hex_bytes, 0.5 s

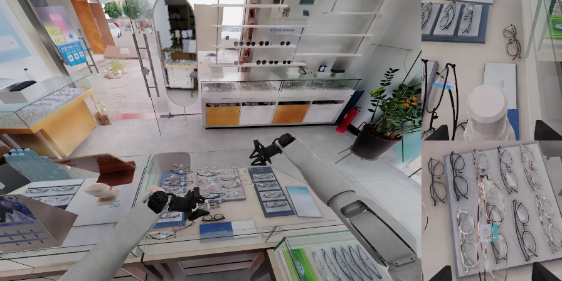R 241 626 581, -70 71 6, 8 -1 100, 50. L -18 645 320, 87 48 14, 15 0 -99, 53. Base. Camera 713, 0 64 77, 100 -1 0

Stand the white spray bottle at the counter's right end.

8008008008008008007067E68178127EE7F2800A88800800800
